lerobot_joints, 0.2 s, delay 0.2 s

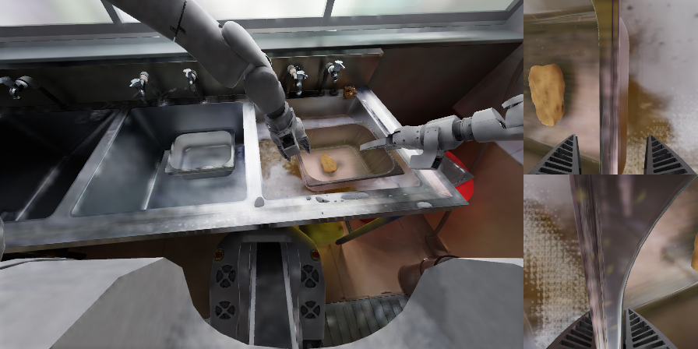R joints 94 -30 144 -115 -33 -15 -38, 473 -383 -17, 49 37 -79, -10 92 38, 23. L joints -70 20 134 -114 -12 1 -24, 444 -113 -18, 15 -43 -89, -12 89 -45, 67. Base. Head 0 57. Camera 44 25 449, 55 0 -84, 0 -100 0
{"right_j1.pos": 93.6, "right_j2.pos": -30.1, "right_j3.pos": 144.3, "right_j4.pos": -115.5, "right_j5.pos": -33.3, "right_j6.pos": -14.9, "right_j7.pos": -38.4, "right_grip.pos": 20, "left_j1.pos": -69.7, "left_j2.pos": 19.5, "left_j3.pos": 134.1, "left_j4.pos": -113.7, "left_j5.pos": -11.8, "left_j6.pos": 0.6, "left_j7.pos": -24.0, "left_grip.pos": 56, "forward.pos": 0.0, "left.pos": 0.0, "turn_left.pos": 0.0, "pan.pos": 0.0, "tilt.pos": 57.2}

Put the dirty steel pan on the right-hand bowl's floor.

{"right_j1.pos": 93.6, "right_j2.pos": -30.1, "right_j3.pos": 144.3, "right_j4.pos": -115.5, "right_j5.pos": -33.3, "right_j6.pos": -14.9, "right_j7.pos": -38.4, "right_grip.pos": 0, "left_j1.pos": -69.5, "left_j2.pos": 19.2, "left_j3.pos": 133.9, "left_j4.pos": -113.6, "left_j5.pos": -11.9, "left_j6.pos": 0.6, "left_j7.pos": -24.1, "left_grip.pos": 0, "forward.pos": 0.0, "left.pos": -0.2, "turn_left.pos": 0.0, "pan.pos": 0.0, "tilt.pos": 57.2}
